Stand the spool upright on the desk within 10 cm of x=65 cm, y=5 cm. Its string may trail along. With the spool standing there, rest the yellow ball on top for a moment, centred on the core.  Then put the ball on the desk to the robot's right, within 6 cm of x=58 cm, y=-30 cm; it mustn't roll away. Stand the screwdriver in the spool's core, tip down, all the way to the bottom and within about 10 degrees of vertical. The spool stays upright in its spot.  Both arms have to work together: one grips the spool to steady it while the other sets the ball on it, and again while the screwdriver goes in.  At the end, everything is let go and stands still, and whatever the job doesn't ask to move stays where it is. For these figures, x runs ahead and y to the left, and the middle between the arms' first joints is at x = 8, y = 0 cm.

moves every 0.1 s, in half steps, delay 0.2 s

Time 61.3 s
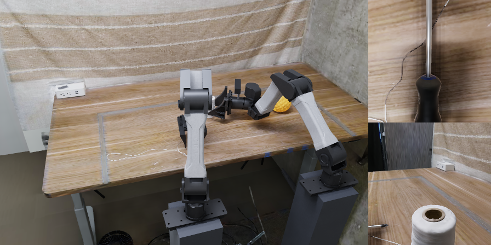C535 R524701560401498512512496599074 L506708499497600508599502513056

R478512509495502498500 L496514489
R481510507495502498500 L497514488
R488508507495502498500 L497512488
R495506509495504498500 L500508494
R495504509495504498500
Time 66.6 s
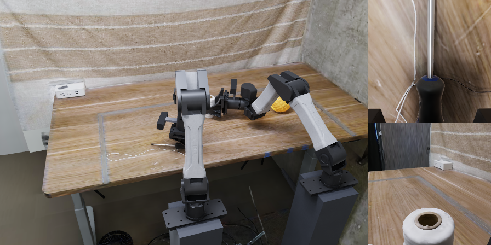C535 R521703561401499514514497599047 L506710497495600498515502599030

L493492503504496505490
L493492503
L494494502
L497492503
L501492502
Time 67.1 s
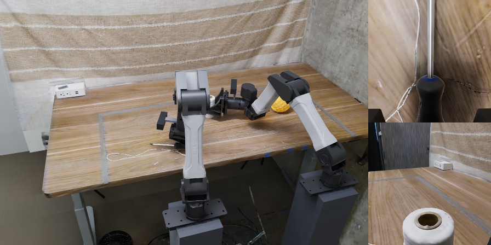C535 R521703561401499514514497599047 L505710497493600500512501599030

L503494501
L503496501
hold
hold
L503498501501502497528
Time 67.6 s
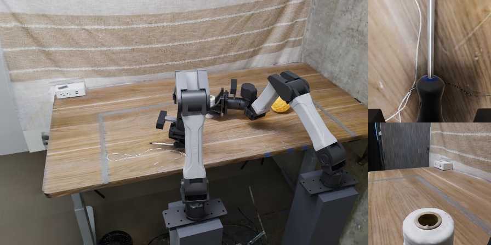C535 R521703561401499514514497599047 L505710497493600501512500599030

L503500501501502497528
L503500501501502497527
L503500501499502498506
hold
hold
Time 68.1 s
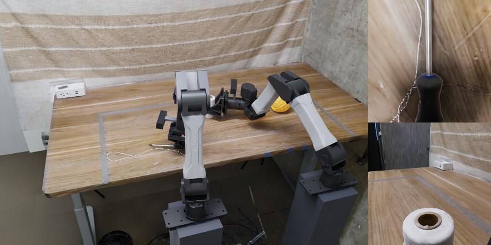C535 R521703561401499514514497599047 L505709497493600501512500599057

hold
hold
hold
L500470500
L498442501501498502500
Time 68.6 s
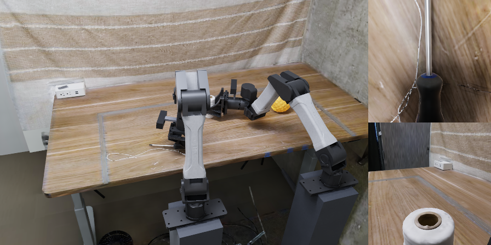C535 R521703561401499514514497599047 L505709497493600500513500599056

L496428501501506502500
L494426500503512501500
L493448494497528499500
L493472488492540497500
L495486487491550495500
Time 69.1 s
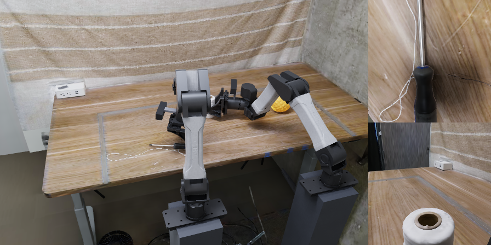C535 R521703561401499514514497599047 L504698499492600503518499598056

L497496488491554495500
L499502492490556496500
L497508493490558496500
L496510495489558494500
L495510493489558494500
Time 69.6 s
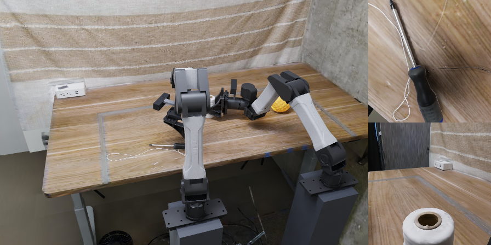C535 R521703561401499514514497599047 L503694498495600503547500588056

L496510495489558494500
L496510495491558495500
L496508495491558495500
L496508495493560494500
L497508497495560493500
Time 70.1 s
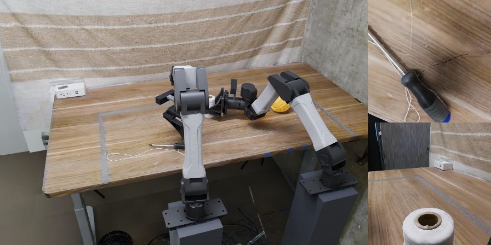C535 R521703561401499514514497599047 L502694498499600501574500567056

L497510497495560493500
L497510499495560493500
L498510501495560493500
L498510501495560493500
L497510499495558493500
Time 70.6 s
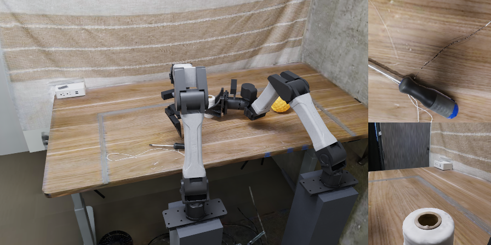C535 R521703561401499514514497599047 L500693498502600501593498538056

L497510499495558493500
L499510498495560493500
L500510500495560493500
L500510500497560493500
L503510501497560493500
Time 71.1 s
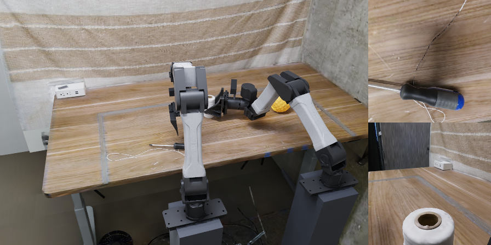C535 R521703561401499514514497599047 L498691498506600500600494501056

L503510501500560494500
L503510503501562493500
L503510503501562493500
L503508503501562493500
L503506501501560493500
